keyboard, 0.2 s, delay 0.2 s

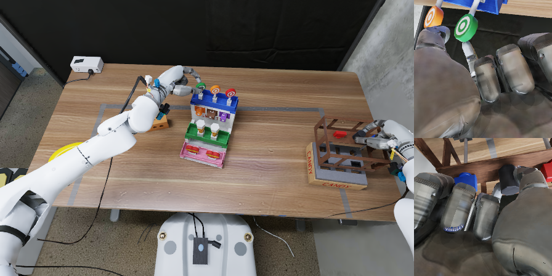R 501 629 339, -21 94 27, -78 0 -62, 22, tips -60 -149 228, -59 -179 229, -28 -145 132, -7 -147 129, 13 -153 122. L -21 601 525, 68 72 17, -23 -2 97, 24, tips -66 150 217, -66 183 218, -33 152 123, -12 153 120, 8 159 113. Camera 848, 0 89 46, 100 0 0

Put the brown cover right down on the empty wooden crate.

R> f9 x15 L> a35 f9 s24 e8 j6 z2
